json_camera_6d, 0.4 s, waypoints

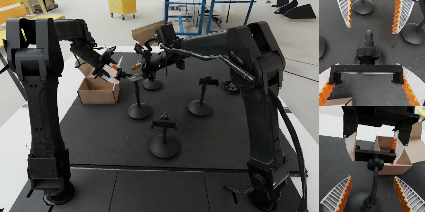R -103 -132 684, -86 28 42, 6 -77 64, 58. L -167 -123 705, 76 52 39, -6 65 -76, 73. Camera 561, 0 -76 -65
{"right": {"position": [-0.103, -0.132, 0.684], "rotation": [-0.503, -0.572, -0.648, 0.057, -0.770, 0.636], "gripper": 0.058}, "left": {"position": [-0.167, -0.123, 0.705], "rotation": [0.651, -0.553, -0.519, -0.055, 0.648, -0.760], "gripper": 0.073}}

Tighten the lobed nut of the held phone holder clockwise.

{"right": {"position": [-0.105, -0.136, 0.680], "rotation": [-0.478, -0.564, -0.674, 0.042, -0.780, 0.624], "gripper": 0.059}, "left": {"position": [-0.168, -0.123, 0.705], "rotation": [0.652, -0.553, -0.519, -0.056, 0.648, -0.760], "gripper": 0.058}}
